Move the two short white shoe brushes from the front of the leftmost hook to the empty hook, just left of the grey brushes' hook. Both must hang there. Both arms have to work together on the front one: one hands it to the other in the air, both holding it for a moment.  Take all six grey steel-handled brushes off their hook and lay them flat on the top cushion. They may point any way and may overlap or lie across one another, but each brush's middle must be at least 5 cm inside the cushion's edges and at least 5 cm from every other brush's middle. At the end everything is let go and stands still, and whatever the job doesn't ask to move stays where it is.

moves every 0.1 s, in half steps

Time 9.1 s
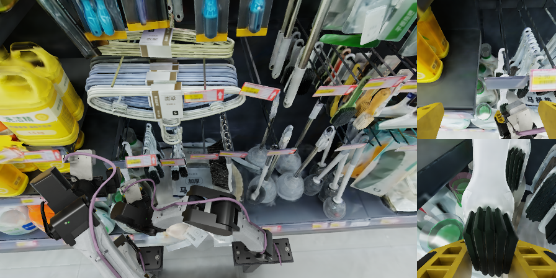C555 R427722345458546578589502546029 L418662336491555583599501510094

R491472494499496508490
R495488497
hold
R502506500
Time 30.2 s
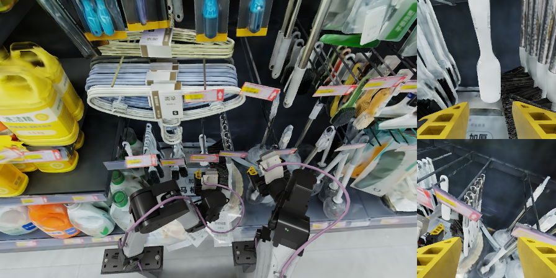C555 R542665344474535590591476535056 L498711362491509599599505509043

L458358371514508479500
R471516499491488508500 L436348398515504463500
R445530498481476516500 L427344422515500450500
R406550495469460518500 L418342450515498440500
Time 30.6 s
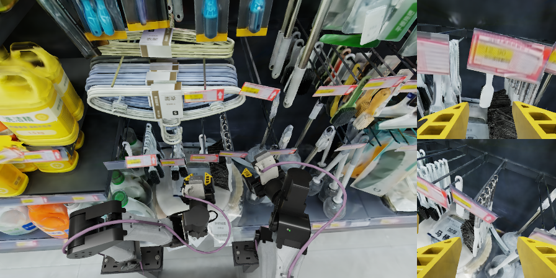C555 R537666343465536587588479544056 L493687347499501600599483501043

R390562498459456518500 L416344465515498436500
R370572500455456512500 L414346473515502436500
R367570504458464506500 L414342477515506436500
R351566509471474497500 L418338476519512439500
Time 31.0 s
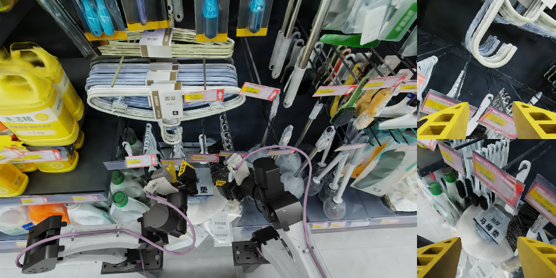C555 R510680339435554554564501577056 L476656341496492600581441498043

R343560519482486493500 L424340475522518445500
R332554527499502492500 L433374478521518458500
R330548537509518494500 L439394479518514464500
R328534550527536505500 L467440486511510482500
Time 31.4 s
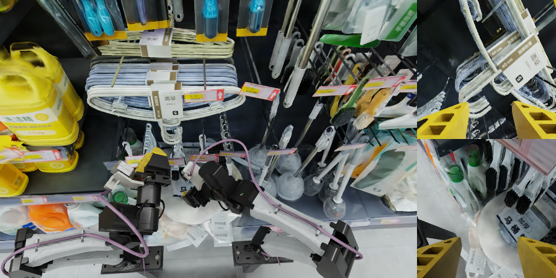C555 R481696336436567538553502585056 L463635338497483598558420487043

R324518563539550515500 L489470494507506495500
R326504573548564530500 L504490497505506503500
R323492579553572543500 L506494499505506505500
R336470591555586569500 L504494499503506504500
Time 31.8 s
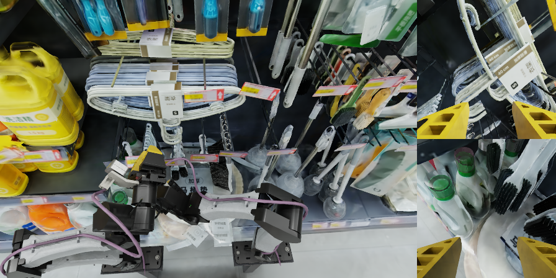C555 R453711341447559561568488572056 L462633337498482598557419486043

R353454598555594589500 L504494497503504504500
R383480583542572572500 L500494498
R405516560526546544500 L498494498
R450506538515526526500 L496494499
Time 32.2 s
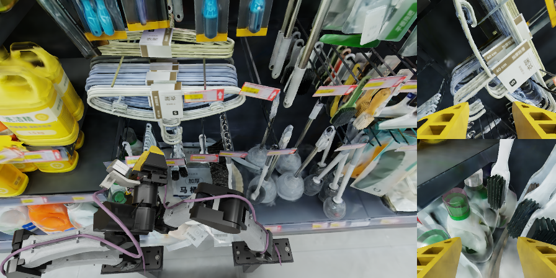C555 R432718350455535583587495549056 L463633337500481598558420484043

R478490522509516515500 L496496499
R498474513506512511500
R498472511506510509500
R498476509505510507500
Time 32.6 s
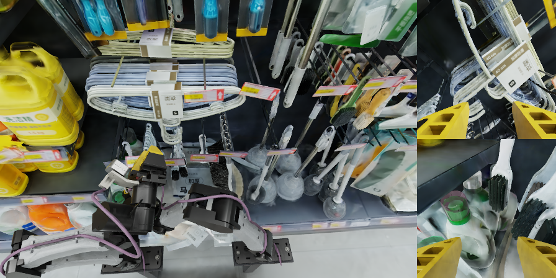C555 R431719352457532585589497546056 L462632337500481598558420484043

R498476509505508507500
R499482506505506505500
R501492504
hold
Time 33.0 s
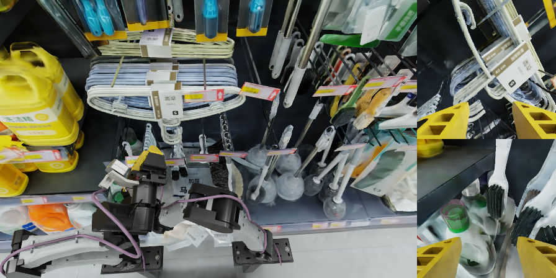C555 R431716353459529587590499543056 L462632337500481598558420484043

hold
hold
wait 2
R492508522504506501500
R484514544509512504500
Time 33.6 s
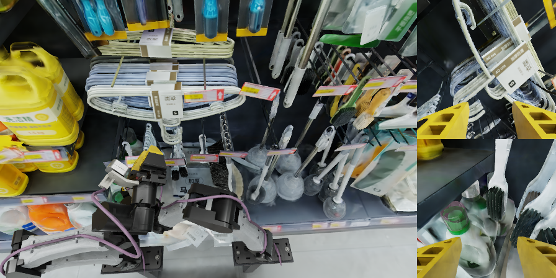C555 R429715353459527587591500542056 L462632337500480598558420484043

R482530566513518504500
R488546579512522500500
R495544584510528498495
R495534582510530498495
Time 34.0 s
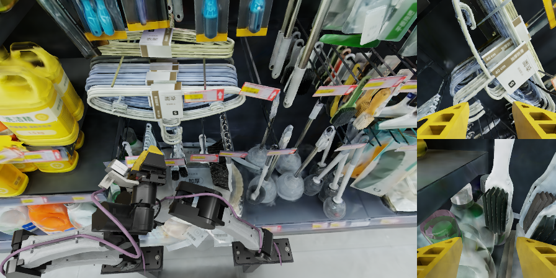C555 R425722364469522592595499532053 L462632337500480598558420484043

R511530571504540491500
R532540561499550482500
R519528558497544486500
R501520559497534496500
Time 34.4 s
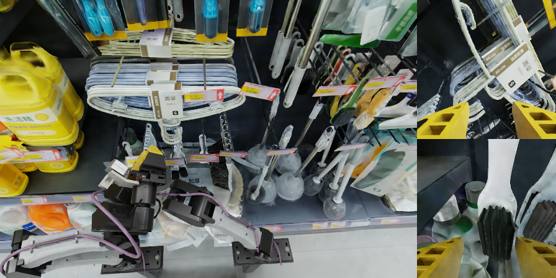C555 R422721373487519597599500514052 L462632337500480598558420484043

R504520542497522496500
R515526526497514492500
R523530512496508489500
R520530507496506491500
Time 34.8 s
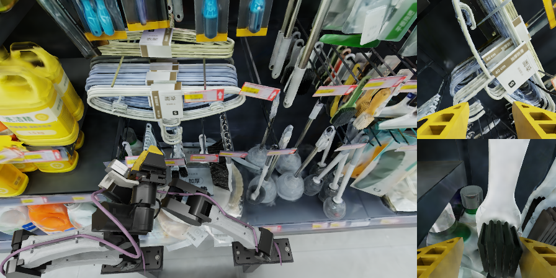C555 R421721377492519598600501508052 L462632337500480598558420484043

R516526507496504491500
R516526507497504492500
R514522508499502492500
R509516506
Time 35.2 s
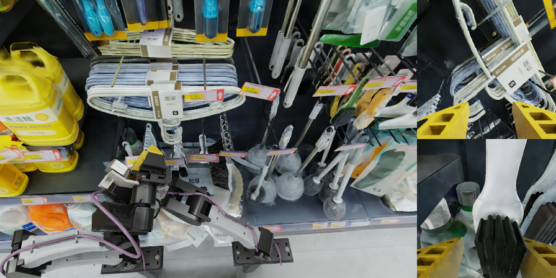C555 R422723377494520598600499507052 L462632337500481598558420484043

R507510505
R504506501
R502504498
R502504498
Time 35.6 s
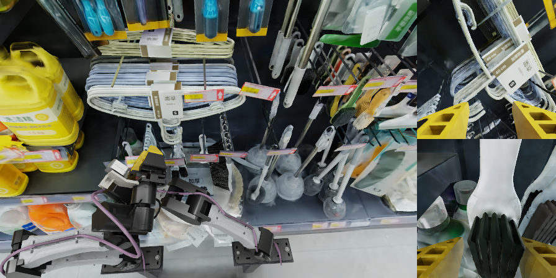C555 R423724378494520598600498506052 L462632337500481598558420484043

hold
hold
hold
hold
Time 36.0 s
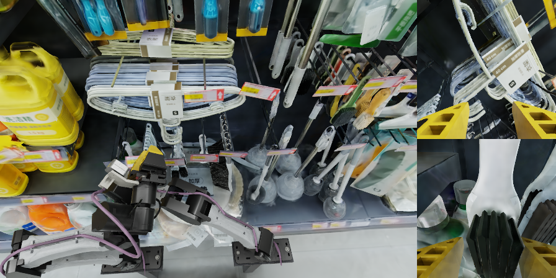C555 R423724378494520598600497506052 L462632337500481598558420484043

hold
hold
R500500500498500500460
R500500500498500500460
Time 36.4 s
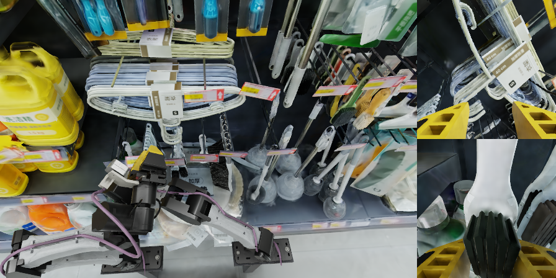C555 R423724378494520598600497506031 L462632337500481598558420484043

R500500500498500500467
R500500500500500500471
R500500500500500500471
R500500500500500500471
R494492491496488499490
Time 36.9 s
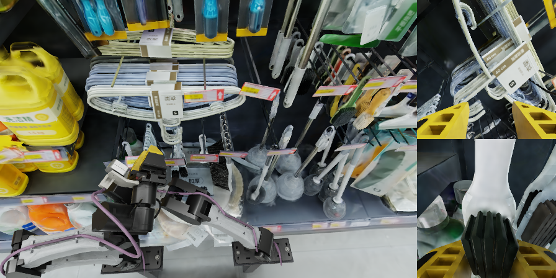C555 R423724378494520598600497506029 L462632337500481598558420484043

R490486481491478496490
R497484472489476494490
R498480466487476494490
R501482459485484497490
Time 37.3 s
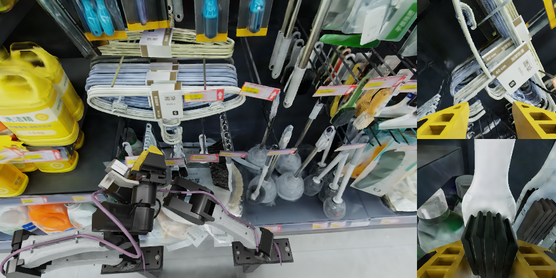C555 R425724375489525596599494513029 L462632337500481598558420484043

R501482451486490499490
R498482443486494503490
R499482439486494503490
R501482439486494503490
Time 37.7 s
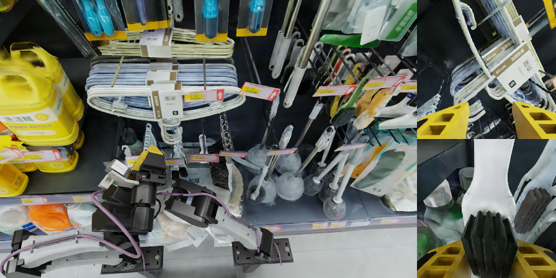C555 R426724369488530595599493515029 L462632337500481598558420484043

R503482440486494503490
R502482443486494503490
R502484443486494503490
R502482445484494501490
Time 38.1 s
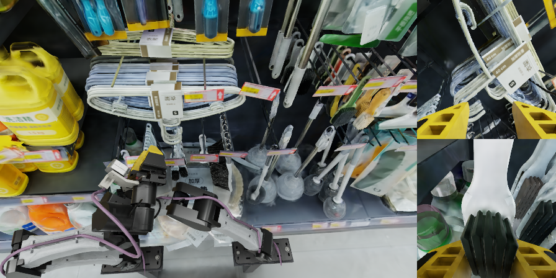C555 R427724361487535593599494516029 L462632337500481598558420484043

R502482447482492501490
R497478450480490502490
R491474451478486504490
R485466452483478509490
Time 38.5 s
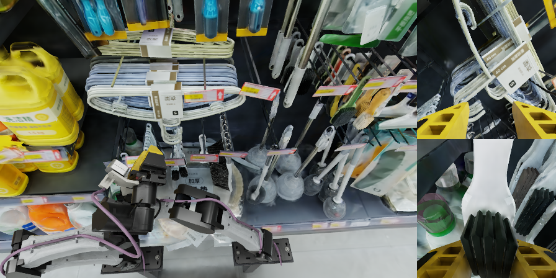C555 R428723356485541590598495519029 L462632337500481598558420484043

R477458451488470512490
R464446448496458521490
R445436447499448529490
R465458452500452520490
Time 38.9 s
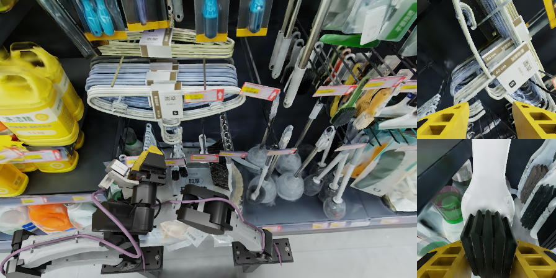C555 R427721351470544585595500533029 L462632337500481598558420484043

R490480455498462511490
R493484465499472506490
R489484472499480504490
R478472480500486510490
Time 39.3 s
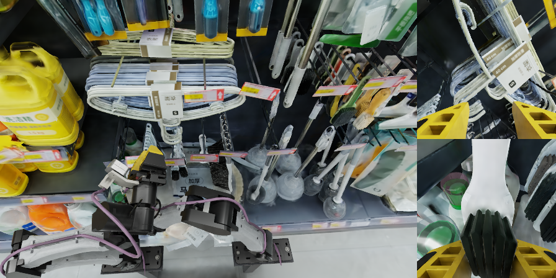C555 R429724347463546581591499542029 L462632337500481598558420484043

R475460488501490514490
R478460490501492514490
R480462489502492512490
R484462491502494512490
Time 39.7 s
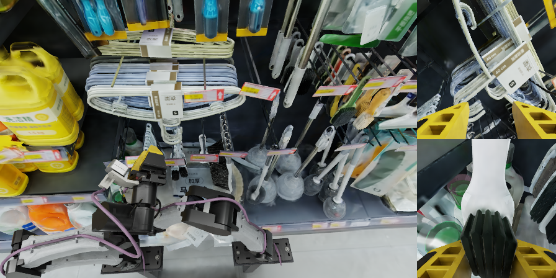C555 R427722346459545580589501545029 L462632337500481598558420484043

R489468494502496510490
R494480499501498506490
R498494500
R502506502
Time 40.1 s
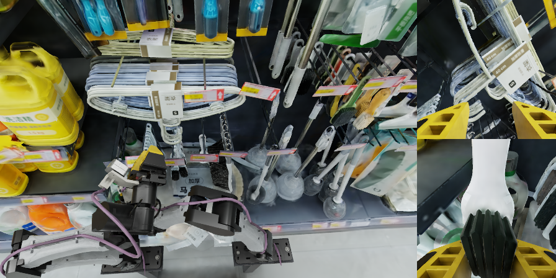C555 R426718345456542579588505546029 L462632337500481598558420484043

R502506502
R502506502
R502506502
R502506502
R502506502
R502506502
R502506502
R502506502
R498512509507500505490
R493518516514498512490
R491536520519498513490
R494552521520498511490
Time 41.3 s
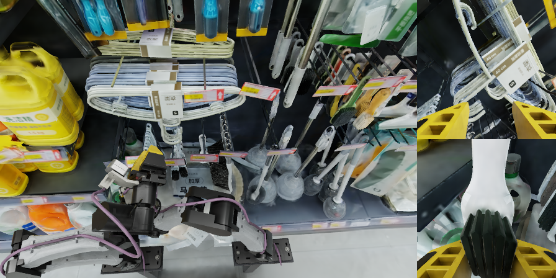C555 R425721346453537580587505549029 L462632337500481598558420484043

R504550522523492512490
R514538522525486516490
R552516505524488518490
R581500487524494518490
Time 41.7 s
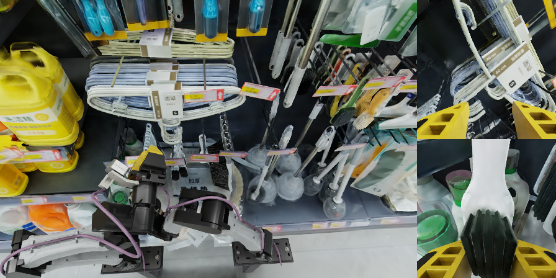C555 R433732347449530581585500553029 L462632337500481598558420484043

R616492468519504515490
R631480462515514514490
R644482477505524507490
R655490500496532503490
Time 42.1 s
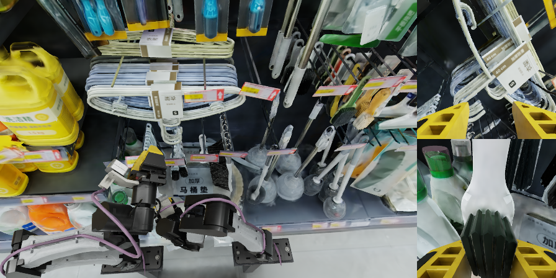C555 R457737341453530583586492551029 L462632337500481598558420484043

R662500521492538499490
R672510527489542498490
R674508539489546496490
R671502546491550496490
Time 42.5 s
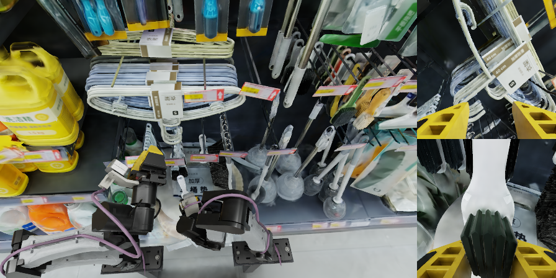C555 R483738345471537588593490535029 L462632337500481598558420484043

R630478555497548507490
R594462556503542514490
R550470538504526511490
R528484519503516506490
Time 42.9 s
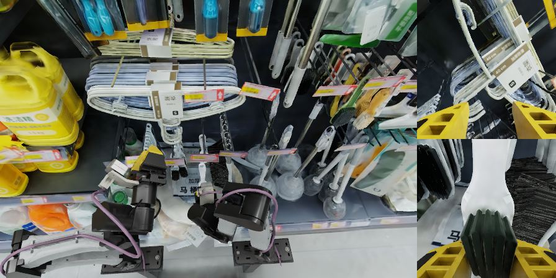C555 R497733353485537592598496517029 L462632337500481598558420484043

R517498505502508500490
R514500501502506500490
R511498502502506500490
R511498502502506502490
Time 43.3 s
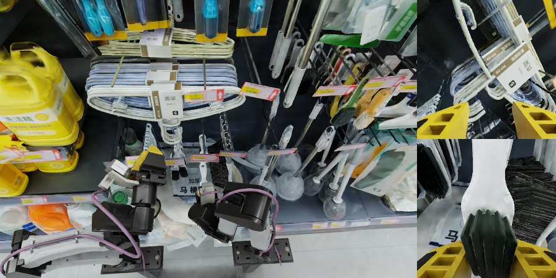C555 R498734353486537592599495517029 L462632337500481598558420484043

R507498503
R506498501
R504498501
hold
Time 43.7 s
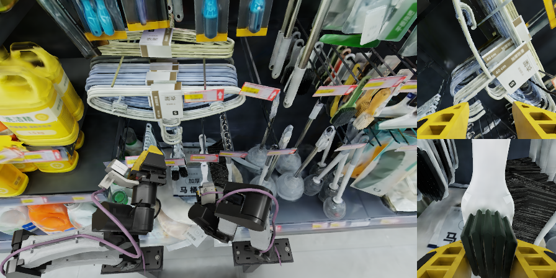C555 R498733353488536593599496514029 L462632337500481598558420484043

hold
hold
hold
R504496499490494492490
R508490499481490483490
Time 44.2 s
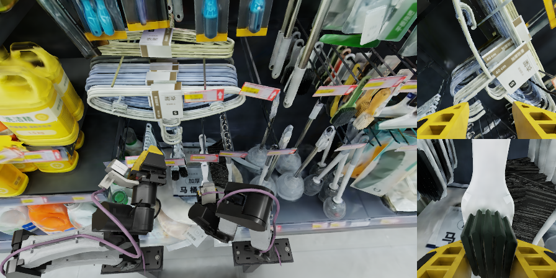C555 R499732353489537592599495514029 L462632337500481598558420484043

R511476496480490481490
R509472492482490479490
R495460495490490490490
R484442501496490503490
